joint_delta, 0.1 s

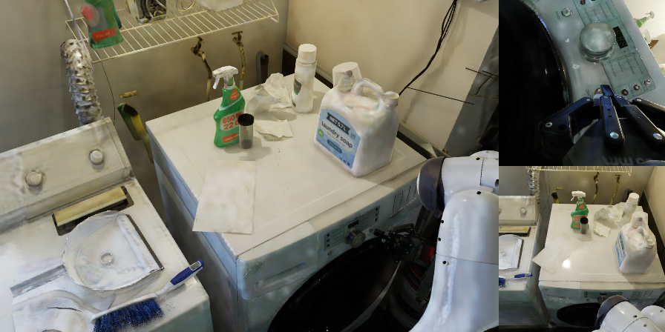R joints -31 48 -26 -125 94 67 -56, 447 -205 -11, 75 66 4, 24 -33 91, 2. Camera -90 392 925, 68 -25 -69, -35 -94 0

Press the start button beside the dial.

R481485473477444470489529
